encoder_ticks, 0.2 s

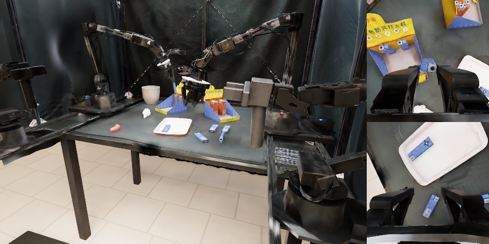R joints 19 -2 25 -1 46 45, -128 -94 131, -10 33 -94, 89 -39 -23, 46. L joints 17 -11 27 9 44 -29, 131 98 191, 24 -45 -86, -78 -62 11, 24. Camera -979 -378 350, 89 33 -32, 35 -94 0
2263,2026,2335,2031,2566,2560,46,2240,1922,2355,2155,2545,1714,24

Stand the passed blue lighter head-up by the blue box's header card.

2305,2057,2327,2033,2608,2639,47,2282,1944,2350,2171,2575,1674,0
